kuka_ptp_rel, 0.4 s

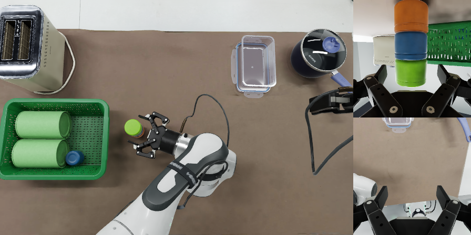R joints 1 1 7 -81 -5 81 12, 536 -340 399, 2 -10 -99, -5 -99 10, 87. L joints -50 40 -7 -88 63 73 43, 533 133 100, 35 91 -23, -93 36 1, 88. Camera 446 7 862, 16 -2 -99, 0 -100 2

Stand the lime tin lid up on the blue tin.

R: GRIP(87.0)
L: PTP_REL {A1 -1.32, A2 -1.54, A3 -0.43, A4 2.76, A5 0.13, A6 -3.30, A7 3.14}
